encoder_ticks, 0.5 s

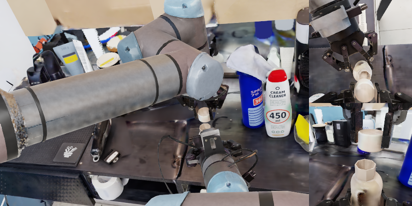R joints 117 -41 101 -210 -79 -186, 621 218 74, 66 56 -50, 64 -77 0, 47. L joints 71 -68 88 -109 -90 -34, 636 226 176, 0 0 -100, -26 96 0, 35. Camera 87 -176 844, 53 54 -66, 54 -81 -23
3377,1580,3200,-343,1152,-64,47,2857,1273,3046,808,1022,1666,35

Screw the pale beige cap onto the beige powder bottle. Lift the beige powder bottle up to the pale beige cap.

3377,1580,3200,-343,1152,-64,7,2849,1261,3089,776,1021,1659,0
